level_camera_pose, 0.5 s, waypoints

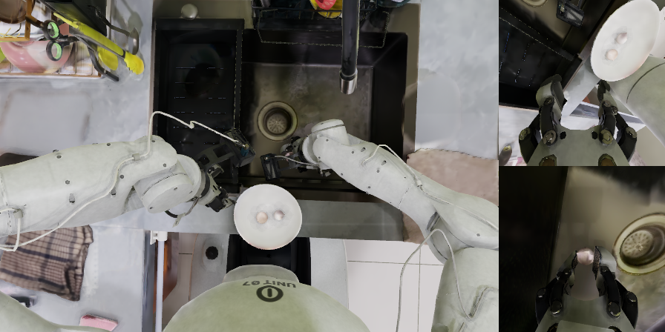R 59 1059 32, -34 94 -9, -26 0 97, 28. L -103 776 -47, 28 95 -15, 57 -29 -77, 60. Camera 1075, -6 100 1, 100 6 0
R515765258466594491474500597028 L474694238528595485557471423060

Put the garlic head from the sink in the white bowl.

R516765259467594491473500596000 L443694243508599486542484411064
